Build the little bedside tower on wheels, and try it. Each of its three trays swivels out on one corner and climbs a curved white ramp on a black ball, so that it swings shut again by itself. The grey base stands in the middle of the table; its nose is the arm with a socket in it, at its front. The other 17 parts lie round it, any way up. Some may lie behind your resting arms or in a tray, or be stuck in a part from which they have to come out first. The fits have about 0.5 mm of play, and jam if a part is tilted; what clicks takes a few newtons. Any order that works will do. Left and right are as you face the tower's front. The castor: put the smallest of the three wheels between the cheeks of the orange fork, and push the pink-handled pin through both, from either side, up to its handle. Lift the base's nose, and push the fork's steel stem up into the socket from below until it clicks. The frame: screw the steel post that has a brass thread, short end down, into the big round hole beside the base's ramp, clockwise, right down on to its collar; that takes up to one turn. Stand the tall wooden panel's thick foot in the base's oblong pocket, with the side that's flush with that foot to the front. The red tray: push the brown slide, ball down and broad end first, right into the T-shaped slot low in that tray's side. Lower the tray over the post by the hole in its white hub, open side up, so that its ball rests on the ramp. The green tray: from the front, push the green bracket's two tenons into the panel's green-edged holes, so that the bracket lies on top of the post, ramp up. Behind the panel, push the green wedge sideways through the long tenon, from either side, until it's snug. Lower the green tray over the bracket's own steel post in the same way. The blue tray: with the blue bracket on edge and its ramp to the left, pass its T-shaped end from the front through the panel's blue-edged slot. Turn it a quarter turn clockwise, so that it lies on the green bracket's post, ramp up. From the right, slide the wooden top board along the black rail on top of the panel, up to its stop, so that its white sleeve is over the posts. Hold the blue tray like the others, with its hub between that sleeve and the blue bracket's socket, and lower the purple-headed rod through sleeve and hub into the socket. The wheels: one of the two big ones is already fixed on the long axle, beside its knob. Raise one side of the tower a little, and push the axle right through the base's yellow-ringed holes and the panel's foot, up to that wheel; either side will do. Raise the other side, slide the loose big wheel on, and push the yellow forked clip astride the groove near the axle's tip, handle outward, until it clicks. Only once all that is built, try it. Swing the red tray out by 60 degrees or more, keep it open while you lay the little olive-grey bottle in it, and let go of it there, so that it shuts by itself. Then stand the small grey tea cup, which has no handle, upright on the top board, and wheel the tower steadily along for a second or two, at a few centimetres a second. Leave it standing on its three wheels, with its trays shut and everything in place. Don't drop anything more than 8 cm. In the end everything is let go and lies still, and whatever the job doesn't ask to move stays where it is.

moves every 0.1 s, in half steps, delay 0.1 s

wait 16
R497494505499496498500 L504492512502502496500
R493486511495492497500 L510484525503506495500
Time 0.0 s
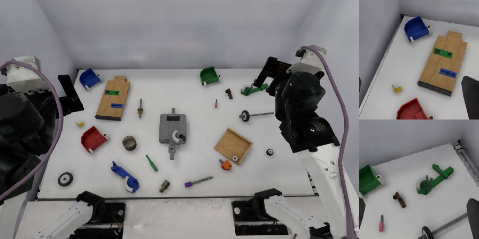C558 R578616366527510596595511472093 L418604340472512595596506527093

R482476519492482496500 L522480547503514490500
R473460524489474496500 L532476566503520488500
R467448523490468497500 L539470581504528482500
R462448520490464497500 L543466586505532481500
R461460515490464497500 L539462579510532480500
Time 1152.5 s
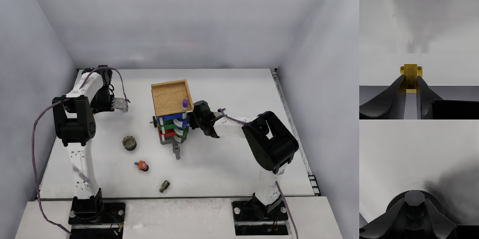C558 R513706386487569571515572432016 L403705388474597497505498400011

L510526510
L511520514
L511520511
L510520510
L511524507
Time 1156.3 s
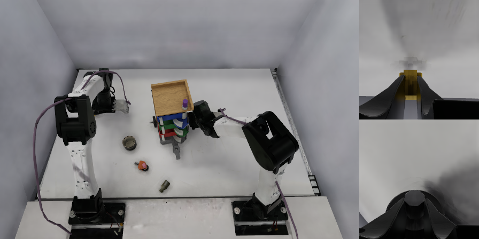C558 R513706386487569571515572432016 L402708391474597500505501400012

L512428496
L508450494503502500490
L506462495
L505468496503500500490
L503474498
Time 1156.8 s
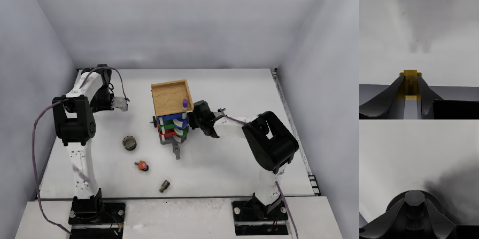C558 R513706386487569571515572432016 L402704391474597500505501400012

L502478496501500502490
L502484493
L499486493500500500490
L501486494
L502482496
L500482497
L500482497
L500482497
L500482497
L500482497
L500482497
L500482497
L502482499
L500484497
L500484497
L500484497
L520486490506496485490
L541488481510494471490
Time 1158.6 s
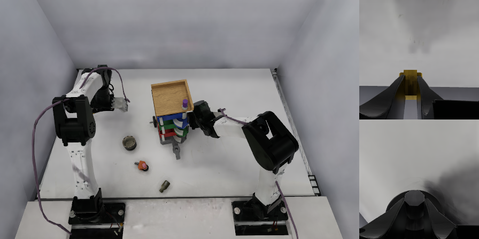C558 R513706386487569571515572432016 L402705390474597499505500400012

L559486474517490456490
L569484478522488450490
L576484486526486446490
L578488489527486443490
L584490487525488442490
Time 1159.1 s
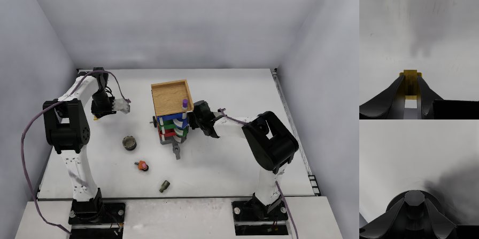C558 R513706386487569571515572432016 L411703381496600502508502400012

L587486490526488439490
L588480489526490439490
L591474489524490437490
L591470487523492436490
L593466485523494436490
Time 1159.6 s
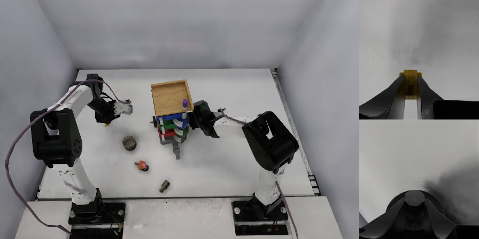C558 R513706386487569571515572432016 L424702373526596512515508401012

L593464485522496434490
L593462485522498434490
L593464498521498433490
L590466508520498431490
L589470526520500431490
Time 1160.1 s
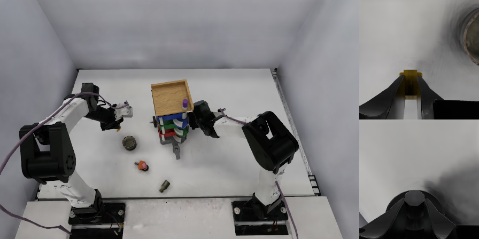C558 R513706386487569571515572432016 L437698366555581520521510403012

L587474536520500431490
L584474546520502431490
L578478548518504435490
L565482543513504446490
L559486533509508450490
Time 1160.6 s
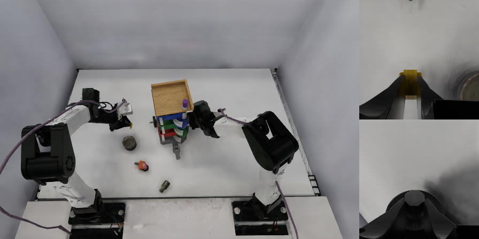C558 R513706386487569571515572432016 L449697370577558527525511404012

L555486525506510452490
L553486519505512455490
L546488512505512461490
L543488507504514463490
L541486503504514463490
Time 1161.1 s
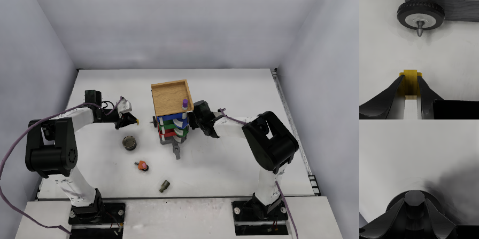C558 R513706386487569571515572432016 L455696374587541527525509404012

L541490501503516465490
L542492495501518463490
L538492496502516468490
L532490495502514473490
L525490496501512482490
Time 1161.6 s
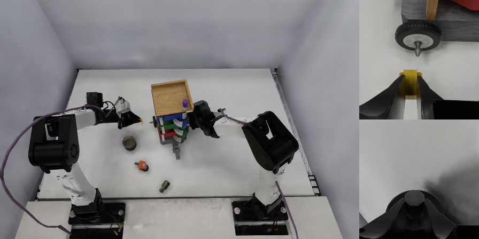C558 R513706386487569571515572432016 L459696374593529524523507403012

L520490497500510484490
L519494495500510487490
L518496496500508487490
L518496496499508488490
L518496496499508488490
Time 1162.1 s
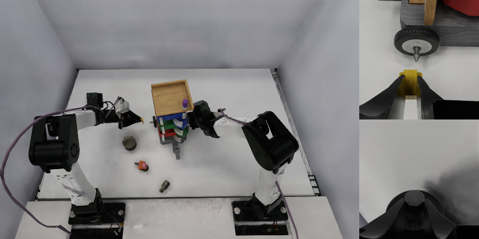C558 R513706386487569571515572432016 L459695374594526523522507403012

L519498495499508488490
L518498496499508488490
L516498495499508488490
L516498495499508488490
L518498494499510488490
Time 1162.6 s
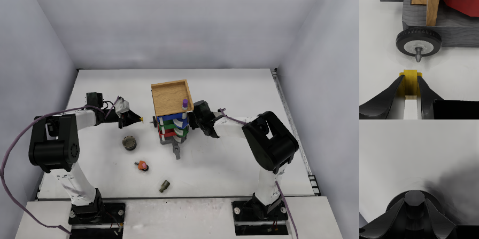C558 R513706386487569571515572432016 L459695375594526523522508403012

L518498494499510488490
L524498491499510488490
L530500489499508488490
L530500489499508488490
L528498491499508488490
L520492497500508490490
L511490501501508492490
L506492501501508492490
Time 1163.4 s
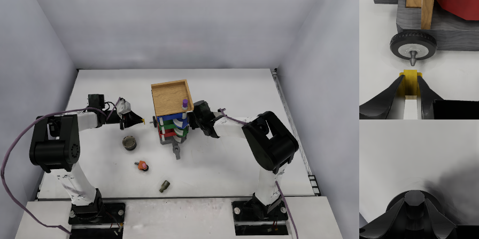C558 R513706386487569571515572432016 L461696374594525523522506403012

L504492502501508492490
L507490502501508492490
L507488505503508490490
L507490505503508490490
L508488507503508490490
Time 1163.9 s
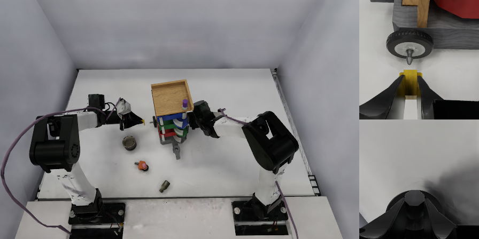C558 R513706386487569571515572432016 L461696373594526522521506402012

L508488507503506490490
L508490507501506489490
L508490507501506489490
L508490507501506489490
L508490507501506489490
L508490507501506489490
L508490507501506489490
L508490507501506489490
L506490508503506490490
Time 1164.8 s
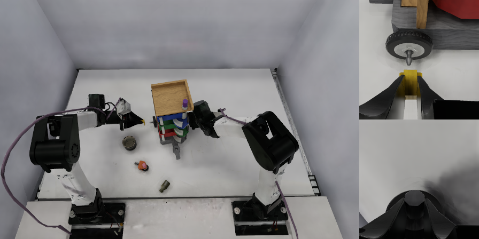C558 R513706386487569571515572432016 L461696373595525521520505402012

L503488508503504495490
L502490506
L501494502
L501496502
L500496500
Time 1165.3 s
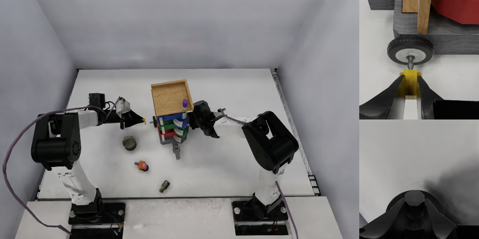C558 R513706386487569571515572432016 L462695373596522519519505402012

L500496500
L501496502
L501496502
L501496502
L500496500
L500496500
L501496502
L501496502
L510496503
L519494505
L525494506503500500490
L529496505
L528502500
L526508497
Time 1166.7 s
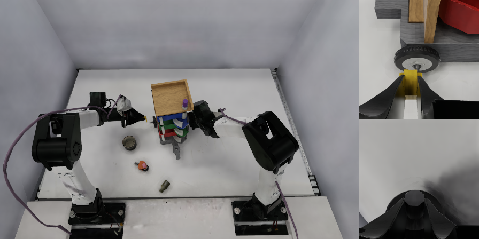C558 R513706386487569571515572432016 L463693375596521520519507402012

L523512497498496504490
L520516497498496504490
L519520498498494504490
L513518500499494506490
L508518501498494507490
